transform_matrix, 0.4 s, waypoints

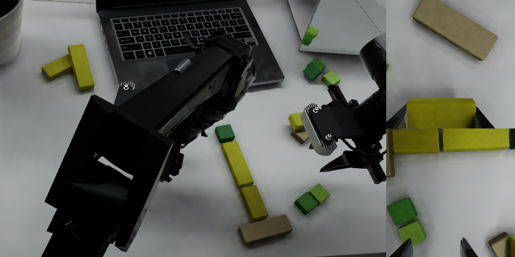R 364 -159 75, -8 37 -93, 98 21 0, 42. L 388 119 41, 9 40 -91, 98 -21 0, 55. Camera -8 200 708, 54 -19 -82, -7 -98 19
right matrix: -0.192 0.978 -0.077 0.364 0.907 0.207 0.366 -0.159 0.374 0.000 -0.927 0.075; gripper: 0.042
left matrix: 0.190 0.978 0.089 0.388 0.891 -0.210 0.403 0.119 0.412 0.003 -0.911 0.041; gripper: 0.055

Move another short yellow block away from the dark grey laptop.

right matrix: -0.540 0.803 -0.250 0.340 0.729 0.595 0.338 -0.188 0.421 0.000 -0.907 0.064
left matrix: 0.185 0.979 0.090 0.388 0.892 -0.206 0.402 0.119 0.412 0.005 -0.911 0.040; gripper: 0.044
